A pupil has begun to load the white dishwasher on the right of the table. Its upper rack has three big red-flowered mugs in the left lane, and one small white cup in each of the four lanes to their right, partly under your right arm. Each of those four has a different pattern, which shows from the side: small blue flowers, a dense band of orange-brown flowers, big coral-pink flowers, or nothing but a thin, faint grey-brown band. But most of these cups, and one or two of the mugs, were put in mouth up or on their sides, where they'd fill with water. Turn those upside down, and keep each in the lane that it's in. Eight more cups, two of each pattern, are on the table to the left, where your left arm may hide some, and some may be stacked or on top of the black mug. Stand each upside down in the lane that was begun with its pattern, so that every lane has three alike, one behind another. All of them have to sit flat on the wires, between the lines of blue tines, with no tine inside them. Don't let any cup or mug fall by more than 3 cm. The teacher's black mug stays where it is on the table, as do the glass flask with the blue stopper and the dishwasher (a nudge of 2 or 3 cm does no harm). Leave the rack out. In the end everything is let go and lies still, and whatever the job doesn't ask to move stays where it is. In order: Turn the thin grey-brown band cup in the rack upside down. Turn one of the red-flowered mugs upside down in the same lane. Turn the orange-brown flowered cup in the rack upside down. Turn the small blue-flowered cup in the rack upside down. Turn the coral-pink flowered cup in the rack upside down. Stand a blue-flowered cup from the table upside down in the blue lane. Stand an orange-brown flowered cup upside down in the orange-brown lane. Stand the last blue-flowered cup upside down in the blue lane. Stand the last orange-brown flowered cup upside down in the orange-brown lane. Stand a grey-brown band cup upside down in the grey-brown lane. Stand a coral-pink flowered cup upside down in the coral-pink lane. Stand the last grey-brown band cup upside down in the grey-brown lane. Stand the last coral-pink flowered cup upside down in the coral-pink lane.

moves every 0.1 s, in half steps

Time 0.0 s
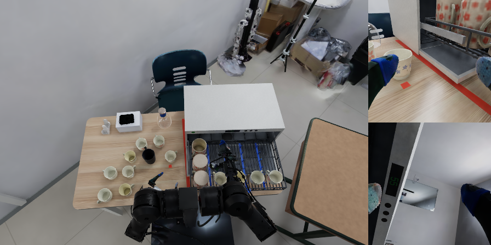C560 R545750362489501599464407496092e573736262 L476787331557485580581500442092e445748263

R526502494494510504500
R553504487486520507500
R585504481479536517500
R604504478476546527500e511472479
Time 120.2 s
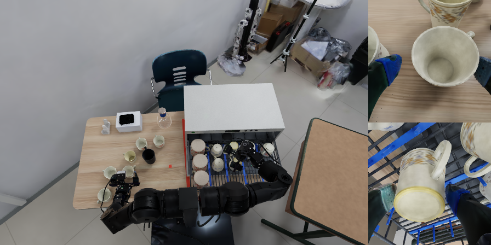C560 R566786346498600500550501587055e590715300 L412806345496547588600501504084e422736272

R502518500502500500490 L506500502
R500514500
R502508496
R502506496
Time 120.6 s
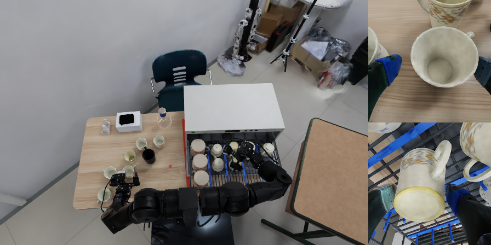C560 R566787347497600501550500587055e590715301 L412806345496548588600501504084e422736272

R500504498
R500504498
R500504498
R502504496
R502502498e502492504
R500502498
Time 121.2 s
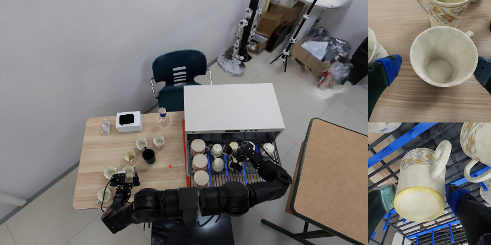C560 R566788347498600501550500587055e590715301 L412806345496548588600501504084e422736272

hold
hold
hold
R500500498500500500519 L500500500500502500460
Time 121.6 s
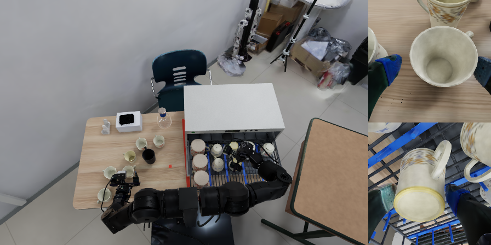C560 R566788347498600502550500587056e590715301 L412806345497548588600501503078e422736272

R500500498500500500519 L500500500500502500460
R502500498500500500516 L498498500500500500460
R500498504 L496498500500500500460
L498500500500500500460
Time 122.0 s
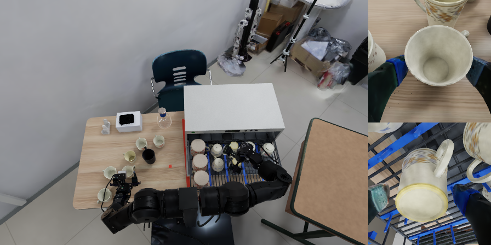C560 R566788346497600501550500587072e590715301 L413806345498548588600500502065e422736272

L498500500500500500460
hold
R500482504 L500480502
R502466506502498498500 L506462502502502500490
R499448508 L510434501504508492490
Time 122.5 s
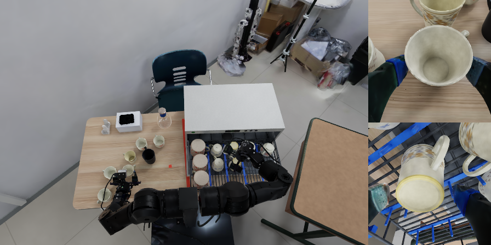C560 R566784347499600501550499587072e590713300 L414802345500548588600499501065e420732271

R498438506504498502500 L508418495503510484490
R480438503511496515500 L535408486504514470490
R464444498514494525500 L567408480503518456490
R419452489521488545500 L598414476506522444490
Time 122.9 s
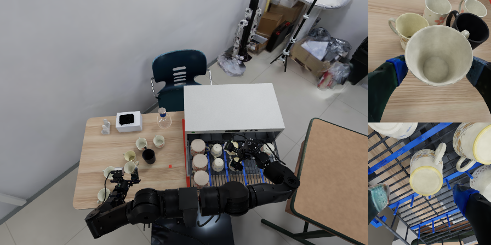C560 R561773347485598510548498588072e593707296 L424784344520542589596473491065e413719268

R385456487528484562500 L606418477506520442490
R377460476528480568500 L612422479506518442490
R385464473528482566500 L615422481508518442490e499484492
R396464467524482566500 L615422483510516444490e505502484
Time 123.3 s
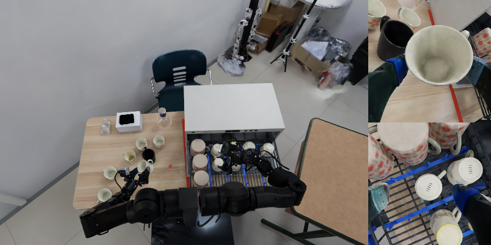C560 R537763345439575526537498593072e594701290 L446769340545524586576439477065e411712268

R400460466522480568500 L613424483510512444490
R416460467520482567500 L617424481510512444490
R422460465518482569500 L619420483509512446490
R438460466514482569500 L619416485509512448490
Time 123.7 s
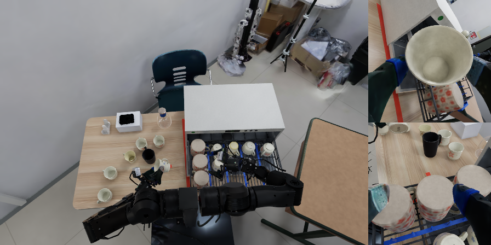C560 R519753338408532524524498597072e594704291 L468755336558502582548418468065e414717264

R446458465512480569500 L617414485511512451490
R464464470510482565500 L609418487511510457490
R472468472506484559500 L599422490510510463490
R481474479503488544500 L577436493508506474490
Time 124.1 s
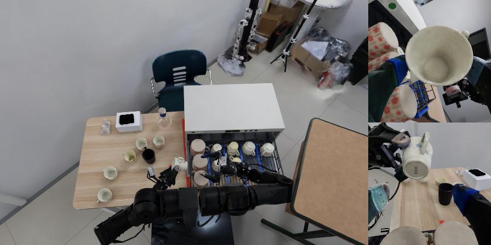C560 R512744332401488512512499599072e591715295 L489743333562484577524411462065e420728261

R483472481502488536500e484546503 L558452496505504484490
R491484489501494520500e490528497 L530472496505502490490
R496496498500500506500 L510482499504502494490
L502490502
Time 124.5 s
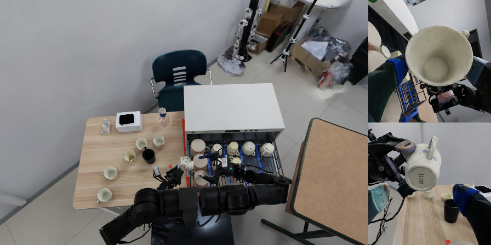C560 R510741330403476508508499600072e589720296 L494739333563480575520410460065e423732260

L500492502
L500494500
L500494500
L500494500
L500496500
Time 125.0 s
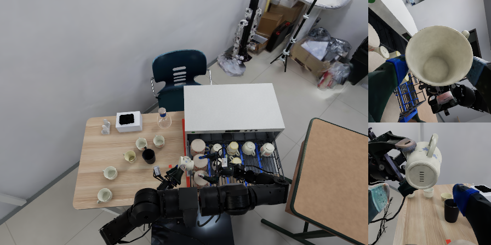C560 R510742330403476508508499600072e589720295 L494738333563479575519411460065e423732260

hold
hold
hold
R488496497500500502513
R474492494500502502513
